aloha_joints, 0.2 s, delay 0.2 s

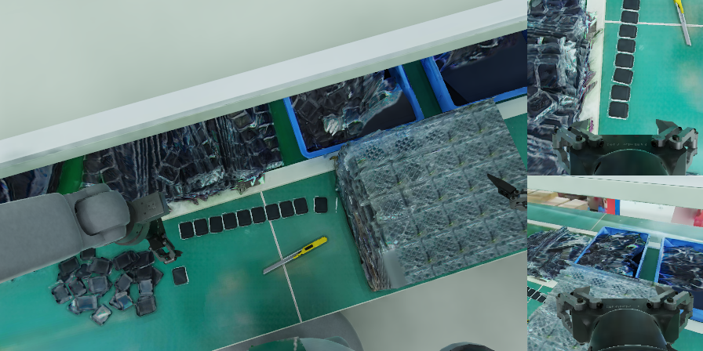R joints -143 48 112 122 54 -31 -48, 304 -458 329, 75 30 -58, 39 -92 3, 102. L joints 135 50 -53 -113 -72 20 13, 351 156 57, 2 -28 -96, -99 -13 2, 102. Camera 145 5 1157, 25 -5 -97, -21 -98 0
[2.349, 0.878, -0.933, -1.964, -1.249, 0.349, 0.222, 1.00, -2.501, 0.830, 1.949, 2.133, 0.945, -0.537, -0.842, 1.00]

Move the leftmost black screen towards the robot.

[2.364, 1.113, -0.892, -1.914, -1.329, 0.333, 0.186, 1.00, -2.501, 0.830, 1.949, 2.133, 0.945, -0.537, -0.842, 1.00]
